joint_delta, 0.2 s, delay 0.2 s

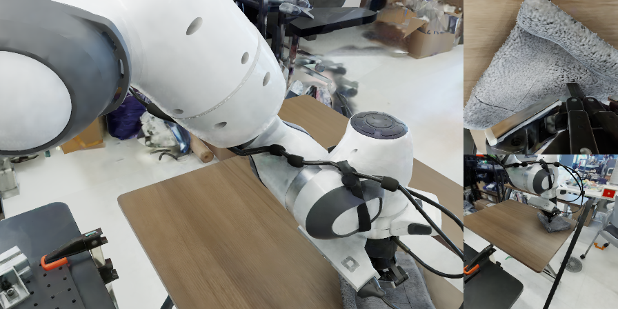R joints -17 61 8 -82 -12 154 -4, 745 -118 28, 20 0 -98, 0 100 0, 0. Camera 288 -429 625, 41 72 -55, 87 -49 0

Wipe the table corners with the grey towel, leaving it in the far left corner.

R479387487262489605503499
